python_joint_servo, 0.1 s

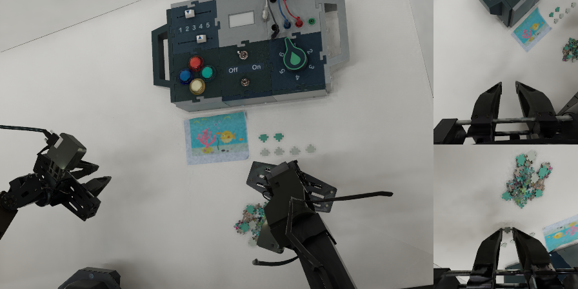R joints 32 19 36 4 34 -134, 271 -110 43, -2 7 -100, 30 95 6, 20. L joints 4 -11 51 -23 37 57, 282 266 137, 24 -22 -94, -61 -79 3, 30. Camera 292 -200 859, 7 29 -95, 2 -96 -29
right.servo_j([0.557, 0.328, 0.634, 0.073, 0.591, -2.332])
right.gripper.move(0.020)
left.servo_j([0.067, -0.191, 0.896, -0.404, 0.654, 1.002])
left.gripper.move(0.030)

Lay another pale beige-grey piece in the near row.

right.servo_j([0.451, 0.373, 0.575, 0.043, 0.616, -2.527])
right.gripper.move(0.014)
